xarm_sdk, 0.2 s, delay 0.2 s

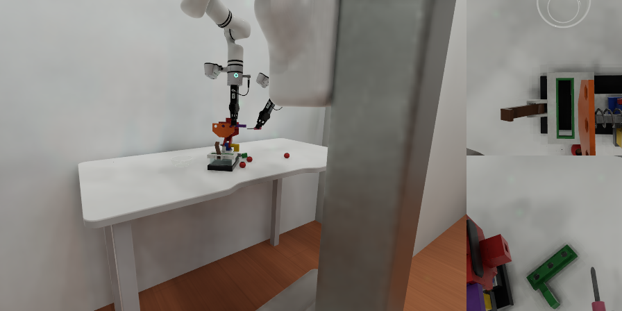R 385 -173 136, 27 38 -89, 45 -86 -24, 11. L 299 32 172, -7 7 -100, 67 -73 -10, 5. Camera -428 576 273, 78 -58 -24, -60 -80 0
right.set_servo_cartesian([385.4, -172.8, 135.8, -165.0, -23.5, 21.2])
right.set_gripper_position(153)
left.set_servo_cartesian([298.9, 32.3, 172.1, -174.4, 0.1, 42.4])
left.set_gripper_position(64)

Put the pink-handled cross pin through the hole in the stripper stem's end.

right.set_servo_cartesian([372.2, -126.0, 137.7, -158.3, -26.8, 28.9])
right.set_gripper_position(0)
left.set_servo_cartesian([299.0, 32.3, 172.1, -174.5, 0.1, 42.5])
left.set_gripper_position(0)
